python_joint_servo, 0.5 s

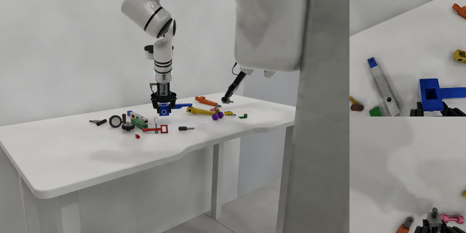R joints 10 111 -75 -78 41 71 141, 392 -274 50, 43 28 -86, -44 89 7, 22. L joints -33 -108 124 81 -35 -57 -9, 396 68 55, 37 -32 -87, -62 -78 2, 36. Camera -465 763 318, 73 -63 -26, -65 -76 0
right.servo_j([0.170, 1.944, -1.317, -1.359, 0.719, 1.232, 2.461])
right.gripper.move(0.022)
left.servo_j([-0.569, -1.888, 2.159, 1.410, -0.618, -0.988, -0.149])
left.gripper.move(0.036)

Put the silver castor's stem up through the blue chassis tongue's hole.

right.servo_j([0.168, 1.989, -1.290, -1.380, 0.762, 1.270, 2.764])
right.gripper.move(0.000)
left.servo_j([-0.565, -1.942, 2.109, 1.526, -0.474, -1.164, -0.405])
left.gripper.move(0.000)
